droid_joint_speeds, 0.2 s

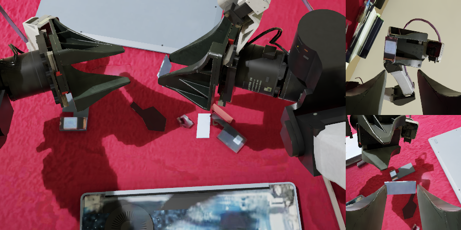R joints 12 114 63 44 -59 12, 433 26 146, 31 95 -6, 90 -31 -31, 42. L joints 7 117 65 25 75 -95, 431 100 157, 34 -93 -11, 52 9 85, 44. Camera 158 12 702, 35 2 -94, 1 -100 -2

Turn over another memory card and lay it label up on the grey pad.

[0.01, 0.30, -0.14, 1.24, 0.02, 0.91, 0.65, -0.03, 0.00, 0.01, -0.01, 0.00, 0.00, 0.49]
